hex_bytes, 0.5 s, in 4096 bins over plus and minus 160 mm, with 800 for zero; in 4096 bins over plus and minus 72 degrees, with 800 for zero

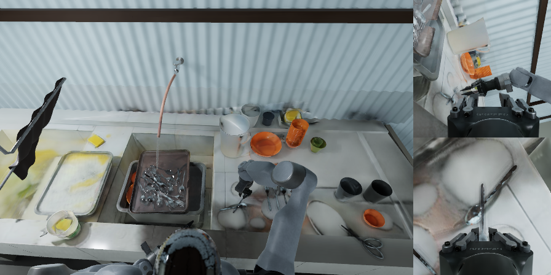R 190 1237 580, -1 100 0, -79 0 61, 18. L -98 1091 379, 70 1 72, 19 -97 -18, 41. Camera 1296, -1 76 65, 100 2 0

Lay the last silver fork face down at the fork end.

8107FA99E8007FF7F6D317F78058038027FE7FD959
